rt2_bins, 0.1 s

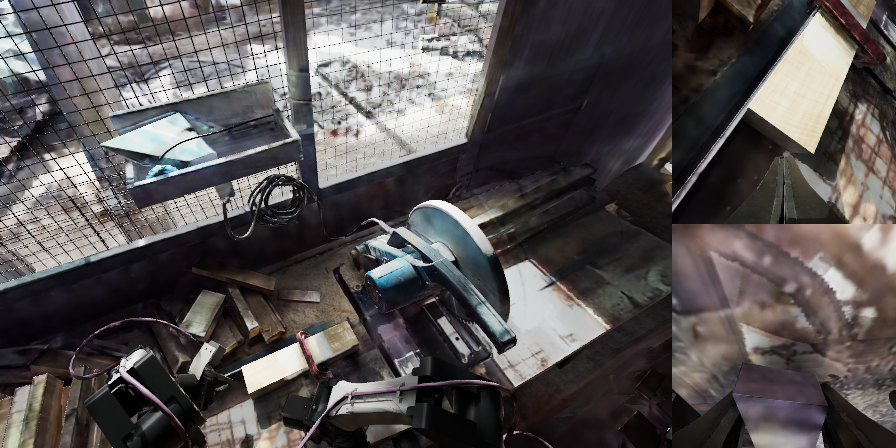R 120 23 15, 5 -22 -98, 97 24 0, 44. L 247 302 69, 28 -67 -68, -56 -69 45, 0. Camera -90 59 908, 70 -4 -71, -9 -100 -3

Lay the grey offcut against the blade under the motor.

0 133 121 131 128 128 129 255 128 128 128 128 128 128 255
